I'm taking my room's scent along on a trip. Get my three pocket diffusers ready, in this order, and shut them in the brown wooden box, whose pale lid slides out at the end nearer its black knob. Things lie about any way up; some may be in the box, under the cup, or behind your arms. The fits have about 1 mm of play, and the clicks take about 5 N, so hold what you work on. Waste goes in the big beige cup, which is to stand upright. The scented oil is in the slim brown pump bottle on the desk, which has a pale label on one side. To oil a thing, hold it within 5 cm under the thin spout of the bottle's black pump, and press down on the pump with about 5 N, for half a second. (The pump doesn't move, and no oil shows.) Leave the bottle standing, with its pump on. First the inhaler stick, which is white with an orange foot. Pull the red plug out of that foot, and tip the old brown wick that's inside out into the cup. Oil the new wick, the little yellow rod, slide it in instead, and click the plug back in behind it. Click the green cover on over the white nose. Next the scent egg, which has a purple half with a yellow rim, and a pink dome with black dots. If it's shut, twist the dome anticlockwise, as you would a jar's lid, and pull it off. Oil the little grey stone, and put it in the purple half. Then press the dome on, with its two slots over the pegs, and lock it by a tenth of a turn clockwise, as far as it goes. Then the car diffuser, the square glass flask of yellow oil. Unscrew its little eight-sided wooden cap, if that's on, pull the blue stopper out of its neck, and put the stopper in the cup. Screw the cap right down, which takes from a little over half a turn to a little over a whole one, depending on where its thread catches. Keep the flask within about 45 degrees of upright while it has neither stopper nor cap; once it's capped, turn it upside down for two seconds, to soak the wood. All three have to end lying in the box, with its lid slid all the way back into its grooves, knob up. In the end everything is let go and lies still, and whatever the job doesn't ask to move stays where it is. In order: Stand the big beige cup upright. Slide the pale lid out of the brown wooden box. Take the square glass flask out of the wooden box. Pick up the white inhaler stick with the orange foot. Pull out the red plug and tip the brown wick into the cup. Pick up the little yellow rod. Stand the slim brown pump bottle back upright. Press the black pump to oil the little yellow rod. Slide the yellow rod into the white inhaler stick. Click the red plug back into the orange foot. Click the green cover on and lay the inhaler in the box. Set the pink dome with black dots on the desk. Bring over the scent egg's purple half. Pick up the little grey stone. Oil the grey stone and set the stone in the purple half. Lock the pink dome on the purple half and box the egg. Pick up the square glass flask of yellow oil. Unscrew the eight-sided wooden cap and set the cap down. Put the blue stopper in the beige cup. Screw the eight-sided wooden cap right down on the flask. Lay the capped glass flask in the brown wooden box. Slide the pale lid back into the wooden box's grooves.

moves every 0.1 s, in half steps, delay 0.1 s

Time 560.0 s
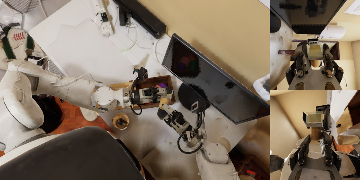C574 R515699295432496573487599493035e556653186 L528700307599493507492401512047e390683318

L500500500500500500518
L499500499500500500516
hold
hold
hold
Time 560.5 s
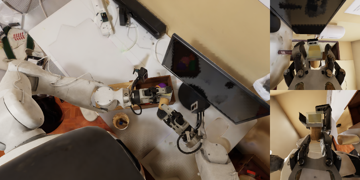C574 R514699295432496573487599493035e556653186 L528699307599493507492401512063e390683318

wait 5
L489502500
L476502498
L470506498
L472504499
L475504499
L477502499
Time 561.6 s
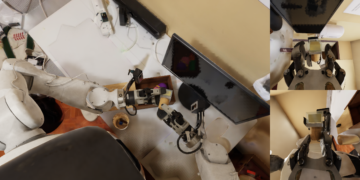C574 R514699295432496573487599493035e556653186 L522700306599493507492401512063e386680319

L482502498
R503502494500502500490 L487502498
R505504487500504497490 L490504498
R505506485500506497490 L492504497499498501500
R505504485500506497490 L492504497
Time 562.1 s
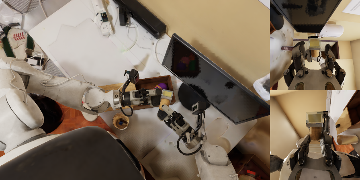C574 R515699294433497574488599494035e556652185 L519700305599493508492401512063e383678319

R503504486 L493502496500498500500
R503502489500504497490 L494504497
R503502489 L493504496500498500500
R502502487500504500490 L494504494
R503504489 L494504494
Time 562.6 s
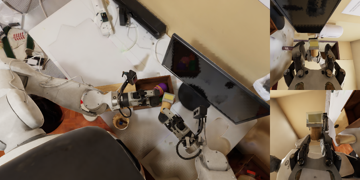C574 R516700291436498577490599494035e557651182 L517701305599493510492401512063e382678318

R500504492499502499490 L497502497
R499502496 L502502496499496501500
L504504493
L505506487497496500500
L504506490499494501500e500518480
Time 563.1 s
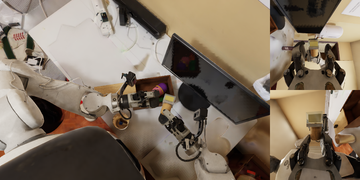C574 R516701290437498578490599494035e557651180 L517701304599493512491401512063e382680317

L504508490
L504506493499496499500
L504504496499496499500
L501506499
Re499508496 L500504500
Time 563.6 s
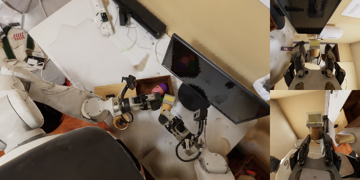C574 R516701290437498578490599494035e557651180 L518702302598493516491401513063e383683313

Re499508496
hold
hold
hold
L511502500
L521502499
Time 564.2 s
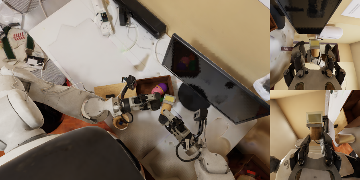C574 R516701290437498578490599494035e557651179 L518702302598493516491401513063e383683313

L518496499500500500500
L517494500
L520494500
L523494501
L521496502499500501500
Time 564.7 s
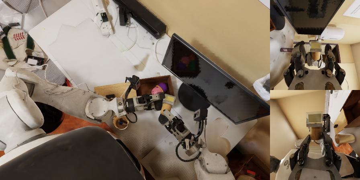C574 R516701290437498578490599494035e557651179 L522703302598494516492401513063e386685312

L517496500
L516494502
L514496503
L514496503
L513496502
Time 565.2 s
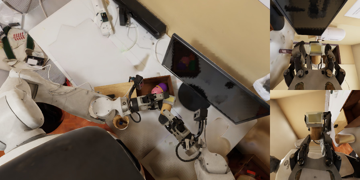C574 R516701290437498578490599494035e557651179 L526702302598495517493401514064e389687312

L513496502
L513496502
L508496500
L508496500
L510496502
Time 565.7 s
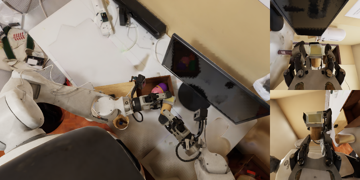C574 R516701290437498578490599494035e557651179 L528702303598495517493401514064e391688312

L513496502
L513496502
L513496502
L513496502
L511496500
